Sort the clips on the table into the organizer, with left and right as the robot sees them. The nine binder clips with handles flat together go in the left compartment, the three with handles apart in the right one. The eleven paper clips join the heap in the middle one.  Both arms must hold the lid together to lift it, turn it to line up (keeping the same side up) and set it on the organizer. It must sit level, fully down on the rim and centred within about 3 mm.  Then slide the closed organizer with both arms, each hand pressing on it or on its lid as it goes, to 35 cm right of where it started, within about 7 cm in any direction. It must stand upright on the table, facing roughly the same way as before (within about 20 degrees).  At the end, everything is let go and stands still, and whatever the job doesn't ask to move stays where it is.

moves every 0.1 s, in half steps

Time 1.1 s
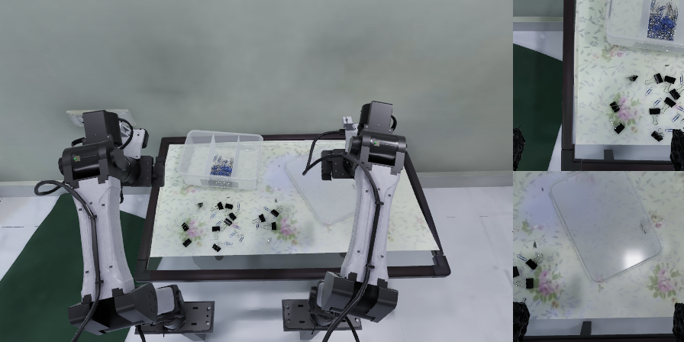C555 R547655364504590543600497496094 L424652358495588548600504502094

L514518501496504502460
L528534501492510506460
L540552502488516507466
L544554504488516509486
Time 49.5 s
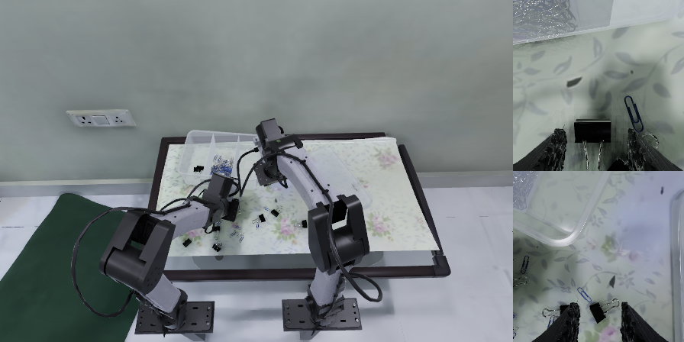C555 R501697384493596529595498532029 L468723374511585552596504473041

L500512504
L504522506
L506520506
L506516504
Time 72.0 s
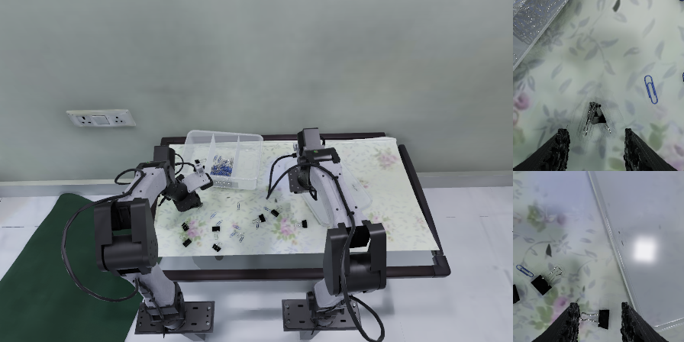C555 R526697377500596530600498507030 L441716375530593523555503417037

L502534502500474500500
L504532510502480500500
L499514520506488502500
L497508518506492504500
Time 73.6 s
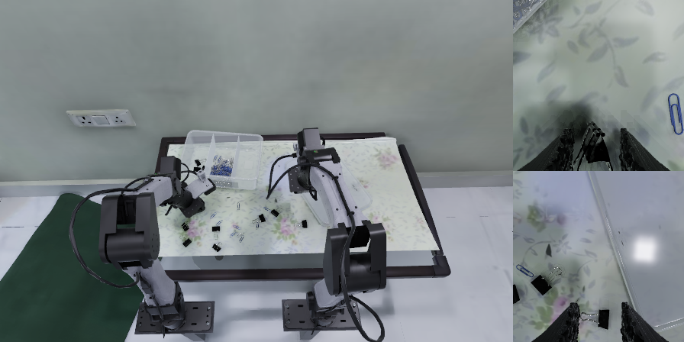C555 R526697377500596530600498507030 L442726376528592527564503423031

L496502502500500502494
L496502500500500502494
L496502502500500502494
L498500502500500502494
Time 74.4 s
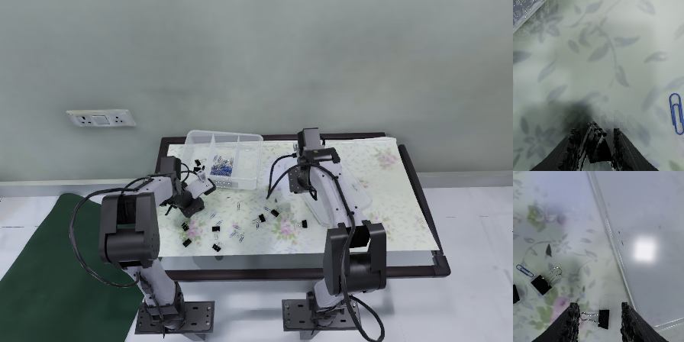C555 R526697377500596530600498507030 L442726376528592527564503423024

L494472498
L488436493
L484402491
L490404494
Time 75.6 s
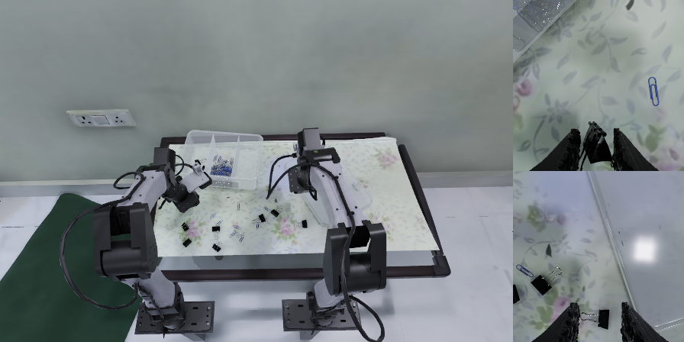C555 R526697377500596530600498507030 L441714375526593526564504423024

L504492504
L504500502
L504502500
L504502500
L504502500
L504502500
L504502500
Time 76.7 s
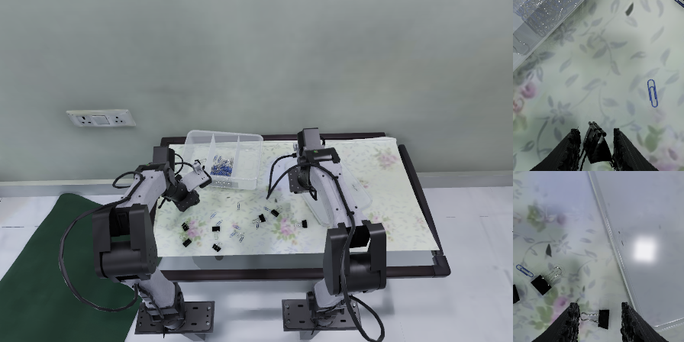C555 R526697377500596530600498507030 L441713375527592527563504423024

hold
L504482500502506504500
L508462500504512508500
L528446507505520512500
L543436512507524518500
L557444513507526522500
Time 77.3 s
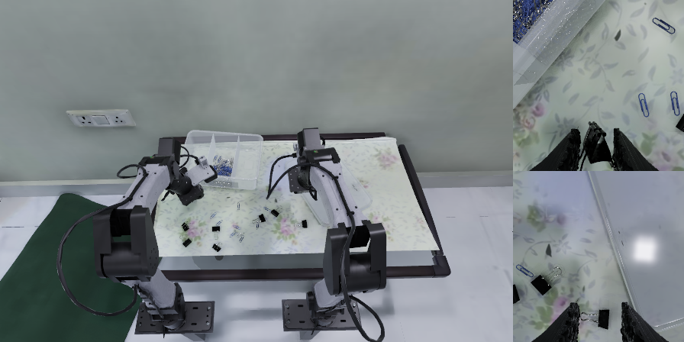C555 R526697377500596530600498507030 L447706378528592528555508417024

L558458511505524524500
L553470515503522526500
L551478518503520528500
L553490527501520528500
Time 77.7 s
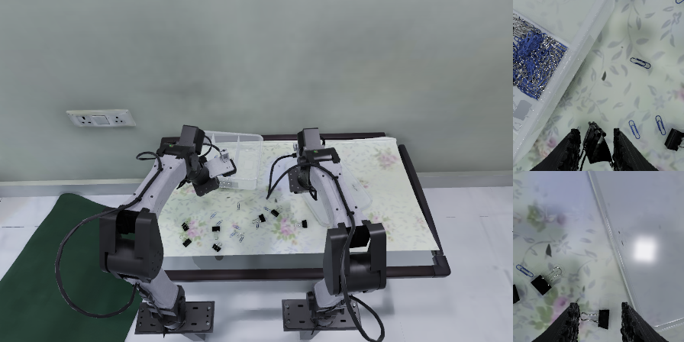C555 R526697377500596530600498507030 L460697381525592529541517410024

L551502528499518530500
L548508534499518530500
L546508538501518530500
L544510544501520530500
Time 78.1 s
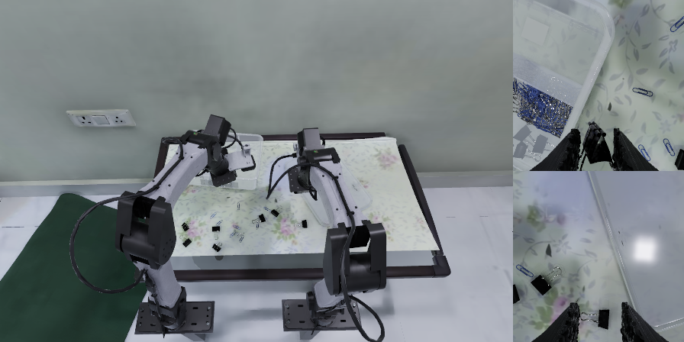C555 R526697377500596530600498507030 L471695387520594528528521406024

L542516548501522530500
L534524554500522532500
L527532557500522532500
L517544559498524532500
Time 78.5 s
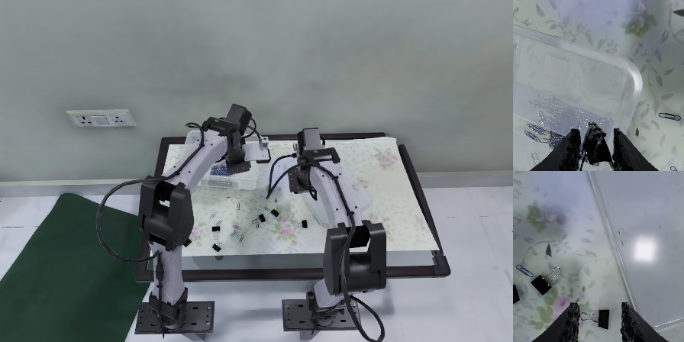C555 R526697377500596530600498507030 L481696397516595528514526405024

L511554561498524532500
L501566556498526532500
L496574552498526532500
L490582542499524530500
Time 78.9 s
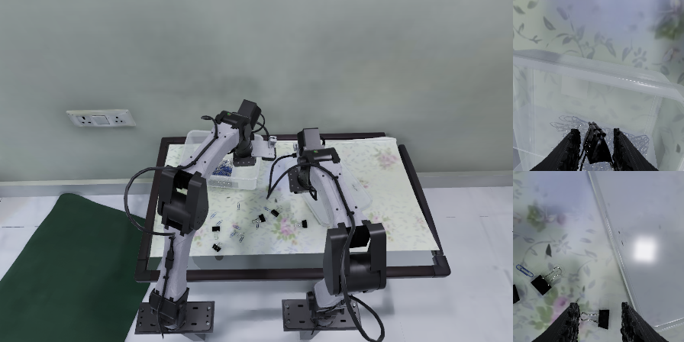C555 R526697377500596530600498507030 L484703407511596527500527404024

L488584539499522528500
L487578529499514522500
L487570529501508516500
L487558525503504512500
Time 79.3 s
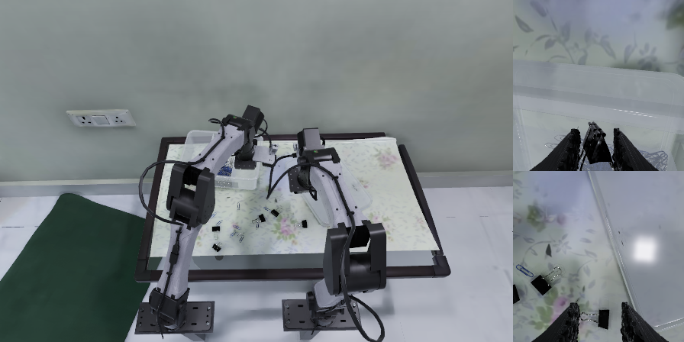C555 R526697377500596530600498507030 L484712410507597524490524403024

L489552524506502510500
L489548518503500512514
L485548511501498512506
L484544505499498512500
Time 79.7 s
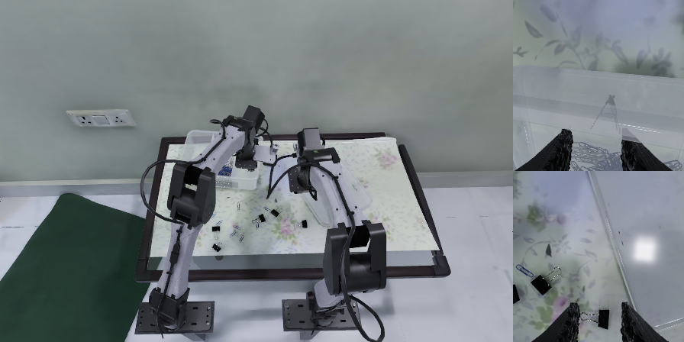C555 R526697377500596530600498507030 L485713412508596526489527404034

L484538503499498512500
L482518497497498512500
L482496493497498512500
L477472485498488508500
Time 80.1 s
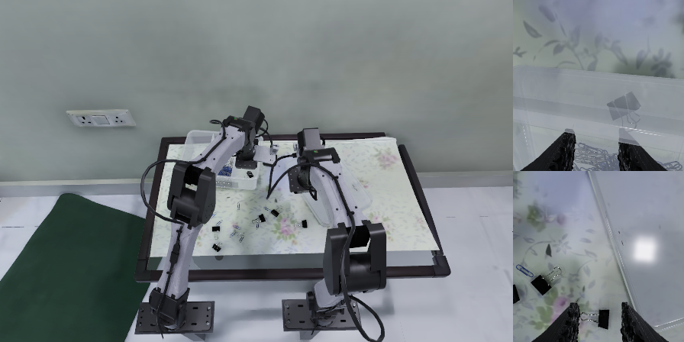C555 R526697377500596530600498507030 L485713412508596526489527404030

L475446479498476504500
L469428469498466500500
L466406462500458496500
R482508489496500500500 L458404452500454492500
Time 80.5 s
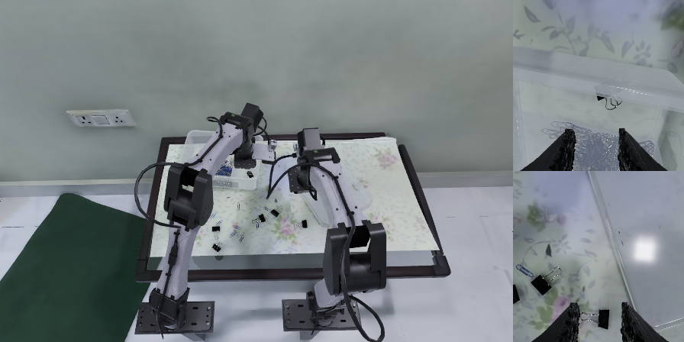C555 R526697377500596530600498507030 L483706407507597525501524403030

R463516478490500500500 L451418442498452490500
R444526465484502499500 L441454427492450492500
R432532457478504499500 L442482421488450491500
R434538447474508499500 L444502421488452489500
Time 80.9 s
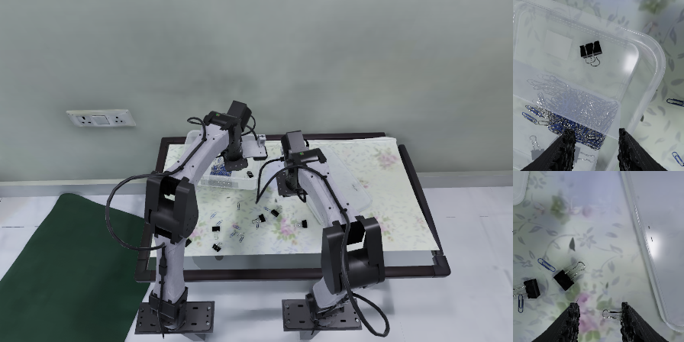C555 R516700374499597525599498510030 L475697396507597523523521405030

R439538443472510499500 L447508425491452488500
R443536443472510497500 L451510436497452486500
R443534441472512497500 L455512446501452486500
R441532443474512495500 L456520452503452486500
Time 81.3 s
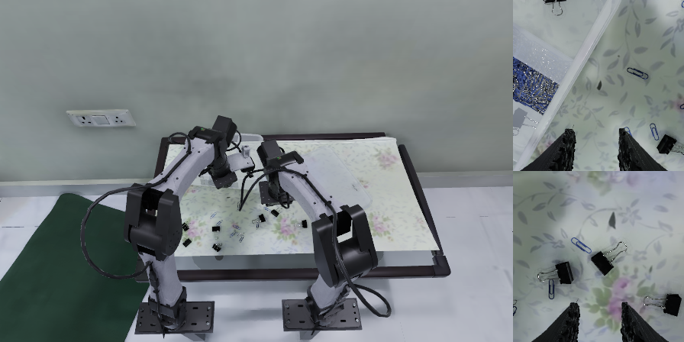C555 R505706368500599514599499510030 L466700383507598518544513411030

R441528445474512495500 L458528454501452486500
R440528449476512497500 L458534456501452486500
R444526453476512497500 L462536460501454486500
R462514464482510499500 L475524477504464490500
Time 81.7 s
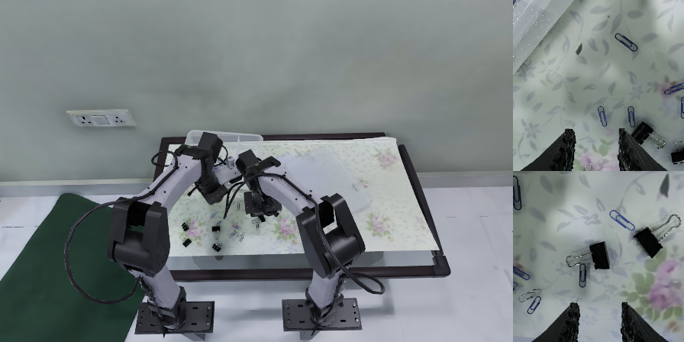C555 R495713361503600504600497509030 L459706373509598515562507422030

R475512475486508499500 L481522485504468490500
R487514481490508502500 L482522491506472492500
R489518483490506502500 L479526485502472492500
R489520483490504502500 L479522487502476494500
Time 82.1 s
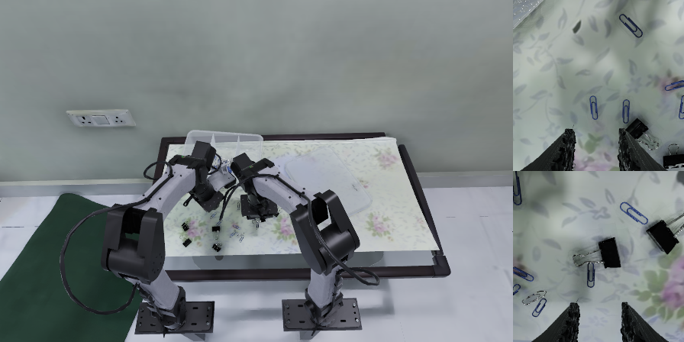C555 R494715360504600502600496506030 L457709369510598516570504429030

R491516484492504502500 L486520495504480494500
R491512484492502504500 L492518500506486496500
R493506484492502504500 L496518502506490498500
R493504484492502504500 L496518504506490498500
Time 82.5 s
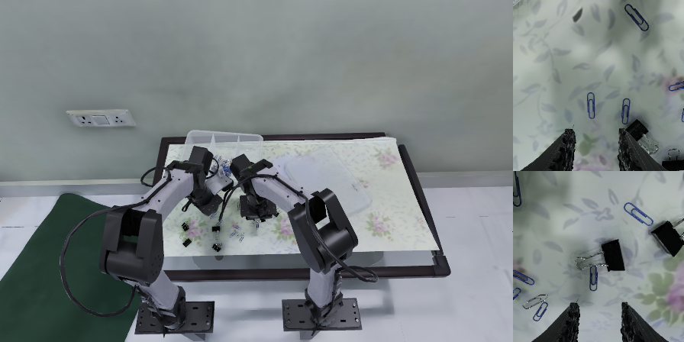C555 R493716360504600501600496506030 L455713368511598516574502433030

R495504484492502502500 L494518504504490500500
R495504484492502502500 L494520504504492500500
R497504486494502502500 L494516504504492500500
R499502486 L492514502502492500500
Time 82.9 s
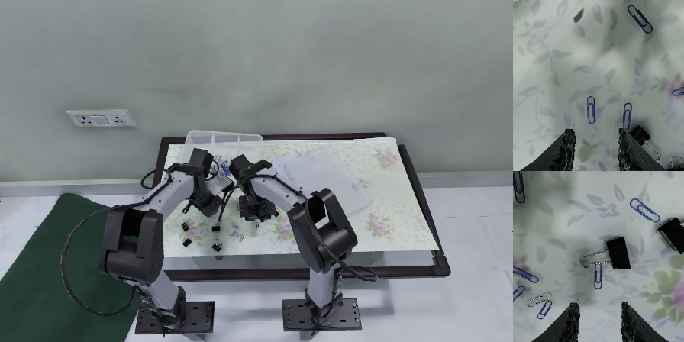C555 R492717360503600500600498505030 L455714368512598517575503434030

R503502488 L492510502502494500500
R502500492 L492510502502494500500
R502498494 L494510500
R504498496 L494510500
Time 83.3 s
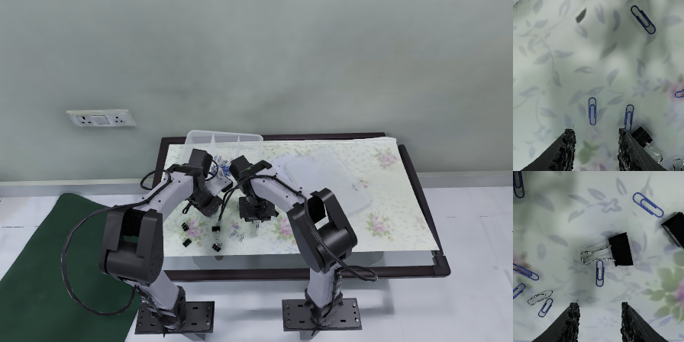C555 R492717359502600499600498504030 L455715368512598518576502435030

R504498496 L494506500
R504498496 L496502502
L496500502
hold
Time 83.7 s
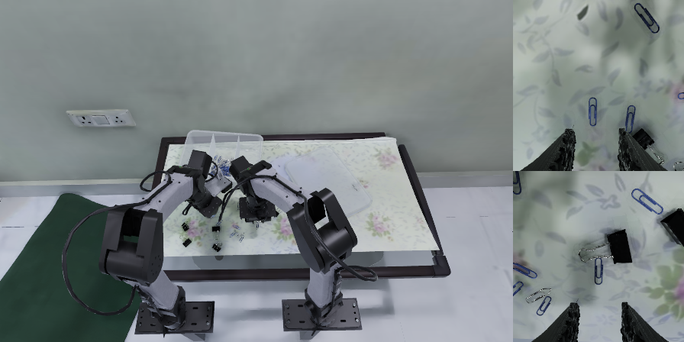C555 R492717358503600498600497505030 L455716368512598518577502436030

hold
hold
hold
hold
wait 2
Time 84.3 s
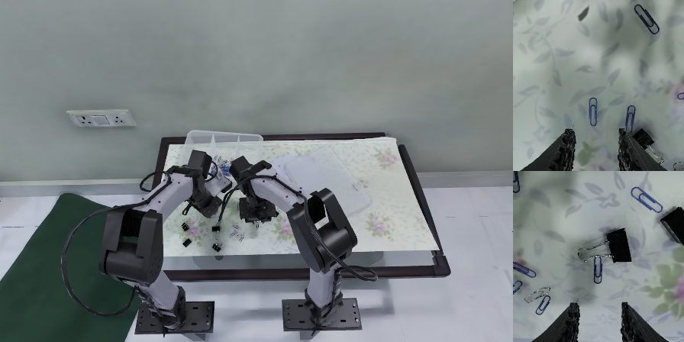C555 R492717358503600498600497505030 L455715368512598518577502436030

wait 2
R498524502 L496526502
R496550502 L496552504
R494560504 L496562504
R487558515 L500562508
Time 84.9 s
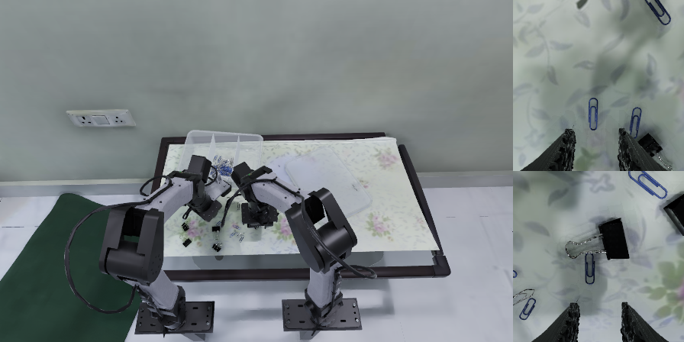C555 R494722356504600496600496505030 L454720367512598519578503437030

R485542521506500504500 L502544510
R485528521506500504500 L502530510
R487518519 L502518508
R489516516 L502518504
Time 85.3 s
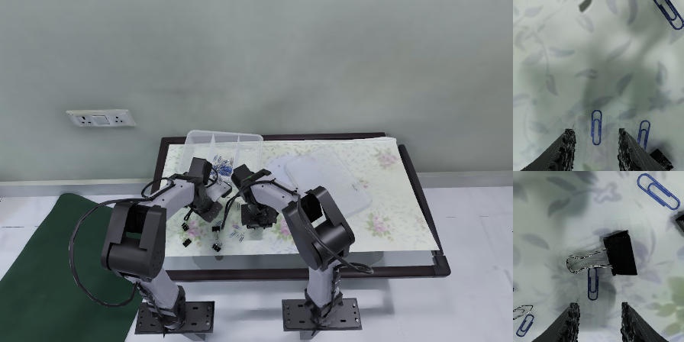C555 R493725357503600498600497505030 L454723368512597521578504437030

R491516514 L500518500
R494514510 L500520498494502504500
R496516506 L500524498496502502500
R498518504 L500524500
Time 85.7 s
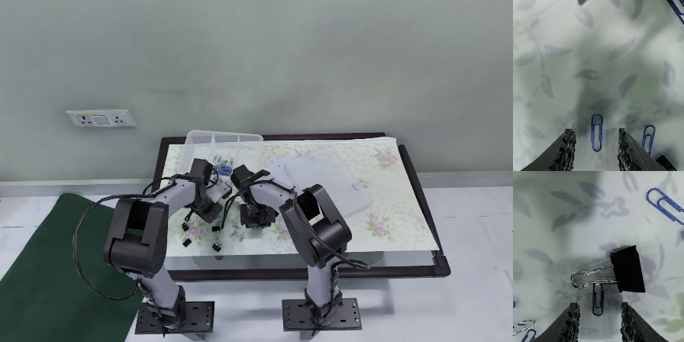C555 R492727358503600498600497505030 L454725368511598519578503437030

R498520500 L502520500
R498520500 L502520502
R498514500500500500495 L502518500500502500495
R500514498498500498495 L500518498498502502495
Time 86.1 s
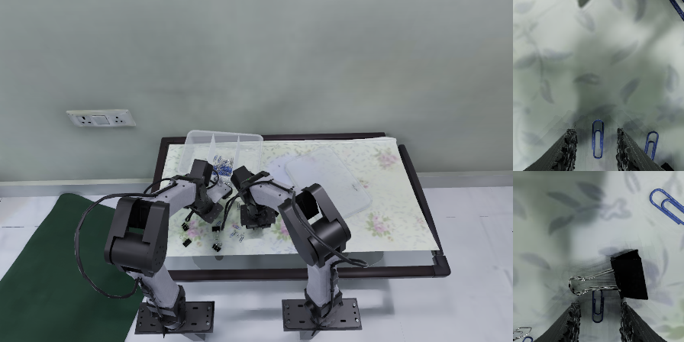C555 R492728358503600498600497505029 L454726369511597519578503437028

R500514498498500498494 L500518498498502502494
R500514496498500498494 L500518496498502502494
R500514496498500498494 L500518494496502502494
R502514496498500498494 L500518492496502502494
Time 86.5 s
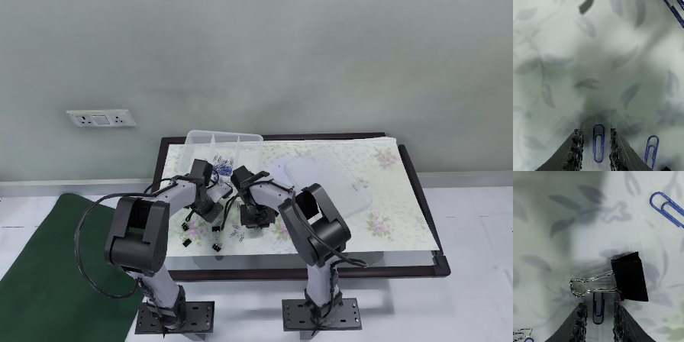C555 R492728359503600499600498505019 L455726369512597521578504437019

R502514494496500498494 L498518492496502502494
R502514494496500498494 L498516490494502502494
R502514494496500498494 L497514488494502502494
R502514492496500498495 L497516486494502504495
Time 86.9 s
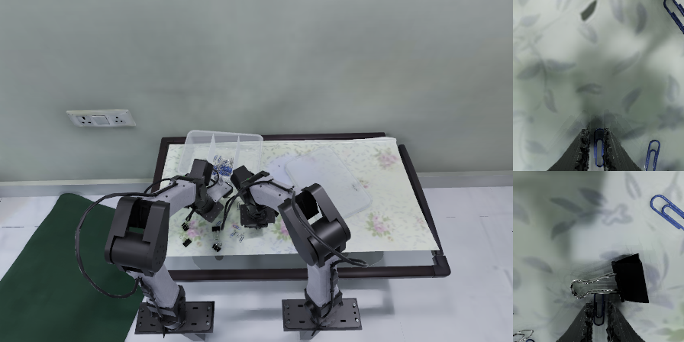C555 R492728359502600499600498505011 L455726370513597522578504437011

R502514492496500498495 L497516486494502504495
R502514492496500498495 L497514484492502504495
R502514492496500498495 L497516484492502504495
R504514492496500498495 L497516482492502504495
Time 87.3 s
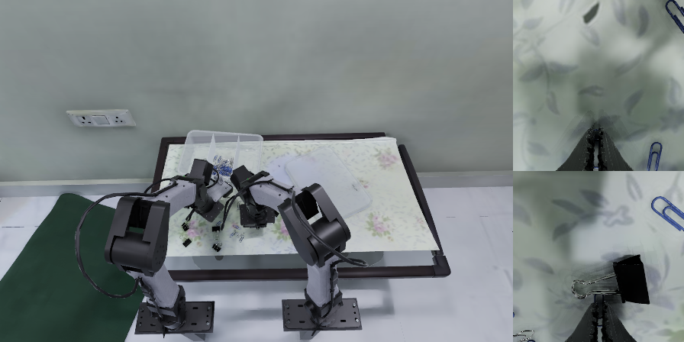C555 R492728359502600500600498505006 L455726370513597522578504437006

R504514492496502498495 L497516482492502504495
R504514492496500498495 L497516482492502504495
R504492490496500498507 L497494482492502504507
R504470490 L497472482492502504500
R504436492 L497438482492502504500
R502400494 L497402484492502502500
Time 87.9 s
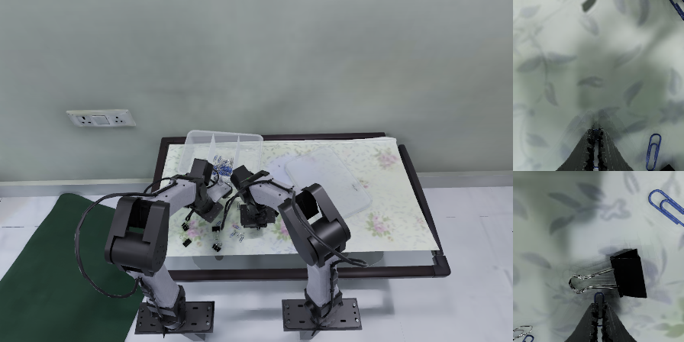C555 R492728358503600498600497505006 L454726369511597520578504437006

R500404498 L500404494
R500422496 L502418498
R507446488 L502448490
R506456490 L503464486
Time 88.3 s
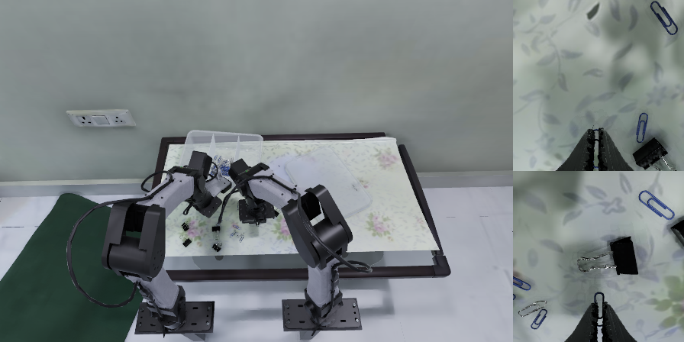C555 R492721359504600497600496505006 L454718369510598518578503437006

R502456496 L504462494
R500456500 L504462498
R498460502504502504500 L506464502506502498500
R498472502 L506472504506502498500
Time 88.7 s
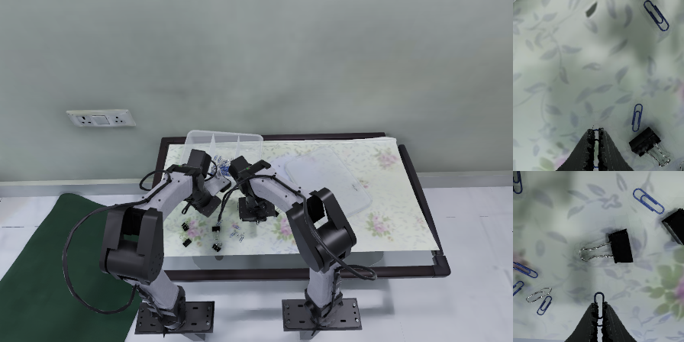C555 R492716359503600498600497505006 L454715369510598519577504437006

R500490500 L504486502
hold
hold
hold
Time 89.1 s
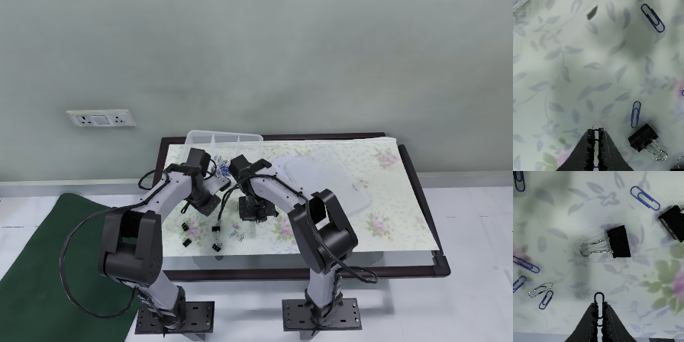C555 R492715358503600498600497504006 L454714368510598519577504437006

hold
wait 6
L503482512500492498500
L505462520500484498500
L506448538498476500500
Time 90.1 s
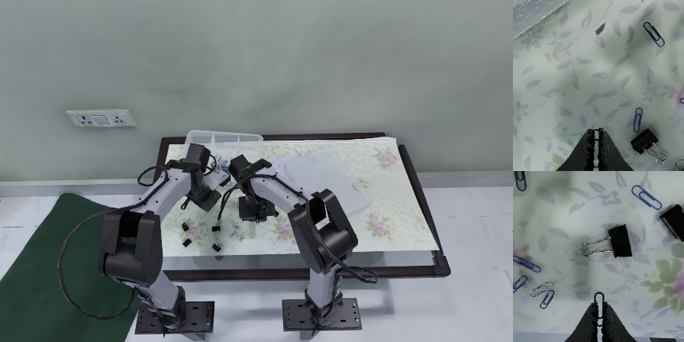C555 R492715358503600498600497504006 L454709372511597523579505439006

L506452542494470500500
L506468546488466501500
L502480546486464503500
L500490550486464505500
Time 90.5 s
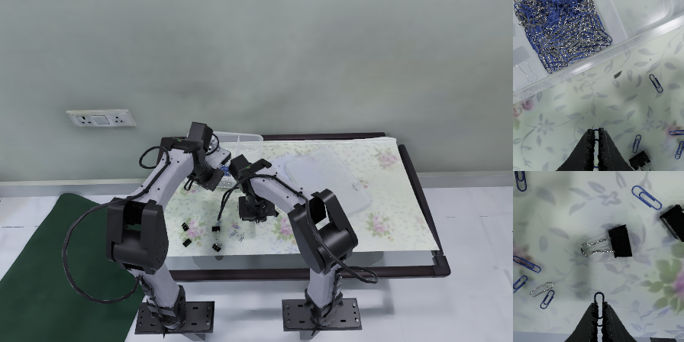C555 R492715358503600498600498504006 L457699383511596525586504450006

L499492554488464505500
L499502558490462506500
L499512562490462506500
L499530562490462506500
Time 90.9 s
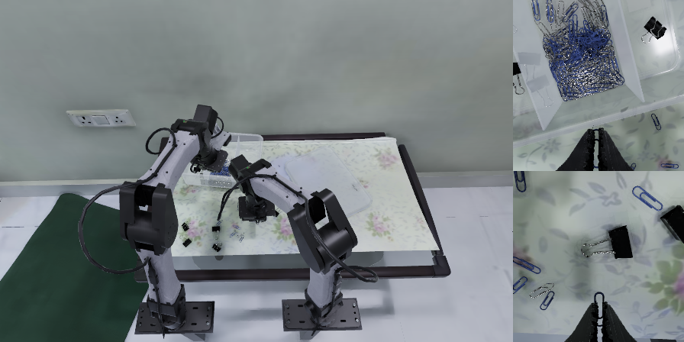C555 R492716358503600497600497504006 L459696394509596526592502461006

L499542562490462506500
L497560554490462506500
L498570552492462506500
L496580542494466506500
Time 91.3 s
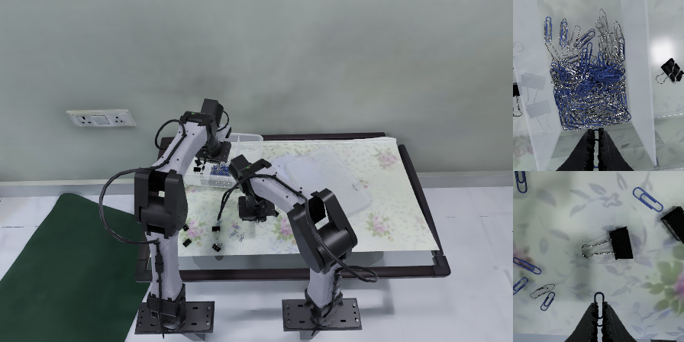C555 R492716358503600498600498504006 L460703405505597523597500478006

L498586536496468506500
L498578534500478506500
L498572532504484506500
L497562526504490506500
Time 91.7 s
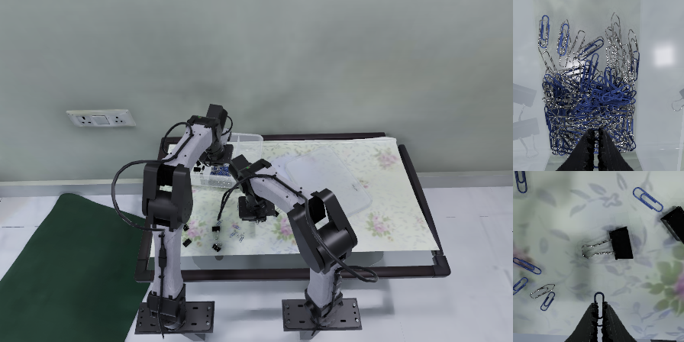C555 R492716358503600498600498504006 L461712408503598522599500486006

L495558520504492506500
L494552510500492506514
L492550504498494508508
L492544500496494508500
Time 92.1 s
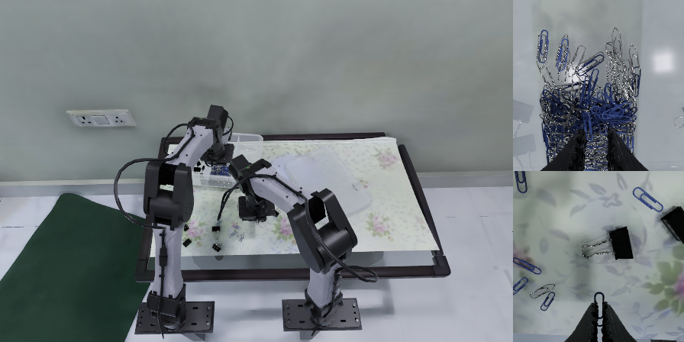C555 R492716358503600498600498504006 L462714410504597524599500487015

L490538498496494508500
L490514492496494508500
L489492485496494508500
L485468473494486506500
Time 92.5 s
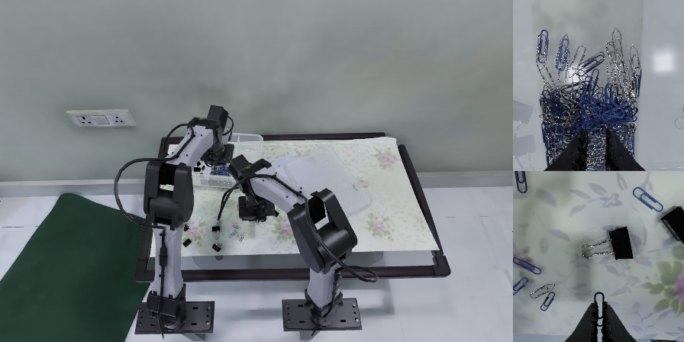C555 R492716358503600498600498504006 L462714410503597523599500487014

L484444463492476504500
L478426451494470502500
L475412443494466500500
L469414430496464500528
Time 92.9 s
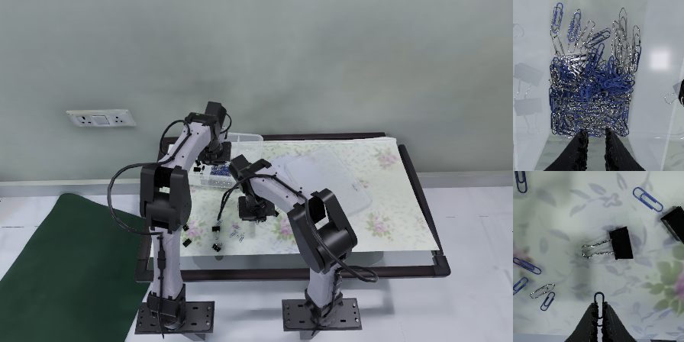C555 R492716358503600498600498504006 L460705405503598520600498498020

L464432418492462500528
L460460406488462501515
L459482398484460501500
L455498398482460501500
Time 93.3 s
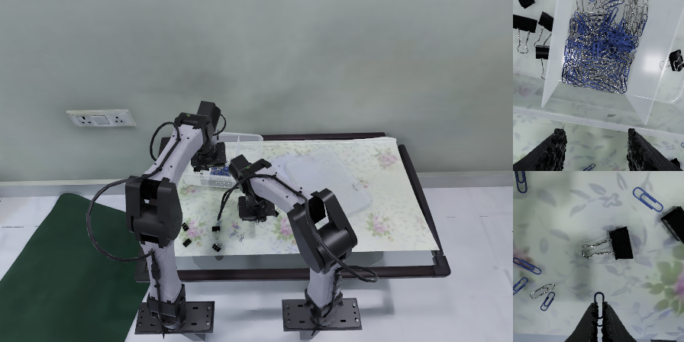C555 R492716358503600498600498504006 L458697395502598519599496510041

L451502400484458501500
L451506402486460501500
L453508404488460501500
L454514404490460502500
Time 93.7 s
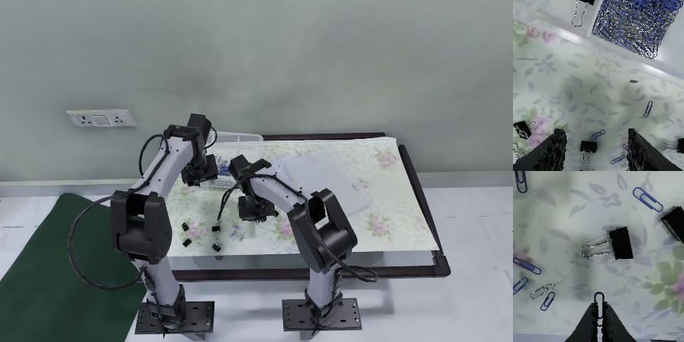C555 R492716358503600498600498504006 L452697379501599512596496529041

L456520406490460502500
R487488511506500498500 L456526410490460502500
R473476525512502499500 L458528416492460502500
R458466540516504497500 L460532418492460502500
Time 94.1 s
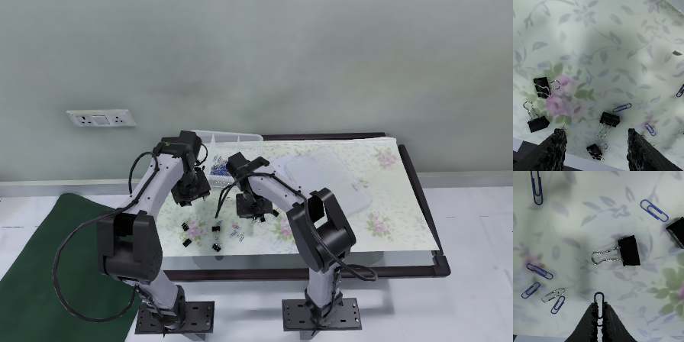C555 R488713361500600501600500504006 L447700365499600505590498545041

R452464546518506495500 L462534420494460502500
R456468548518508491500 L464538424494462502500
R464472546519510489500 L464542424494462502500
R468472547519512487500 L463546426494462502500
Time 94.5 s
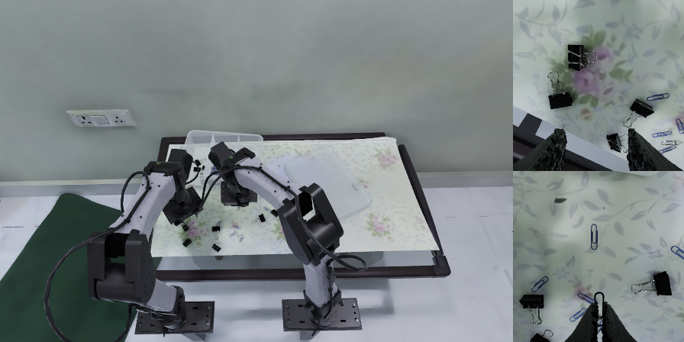C555 R477708370499599512600501502006 L442704353499600501581500559041

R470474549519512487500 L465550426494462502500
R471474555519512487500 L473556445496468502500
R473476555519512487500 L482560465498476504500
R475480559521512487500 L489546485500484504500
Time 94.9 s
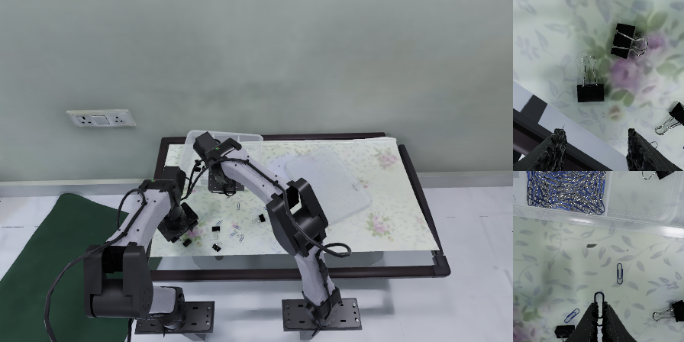C555 R469703380500598522600500498006 L439712345499600498573502568041

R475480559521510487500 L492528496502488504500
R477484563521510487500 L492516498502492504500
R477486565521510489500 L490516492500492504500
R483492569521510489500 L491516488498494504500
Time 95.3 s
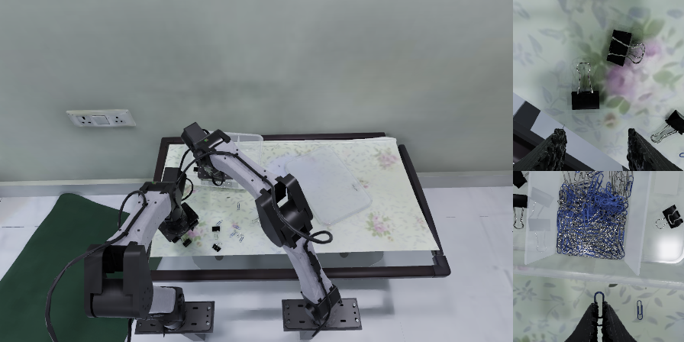C555 R462700391502595532600500494006 L439713346499600501572500570041

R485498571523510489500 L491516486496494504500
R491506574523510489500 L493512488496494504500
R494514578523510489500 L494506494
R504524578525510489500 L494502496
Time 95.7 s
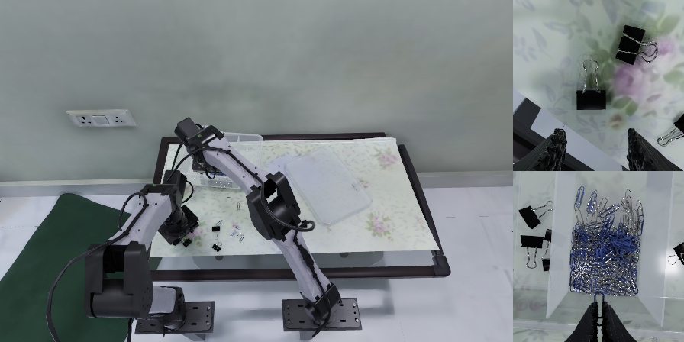C555 R458702400504592538600499492006 L439714345499600499570501571041

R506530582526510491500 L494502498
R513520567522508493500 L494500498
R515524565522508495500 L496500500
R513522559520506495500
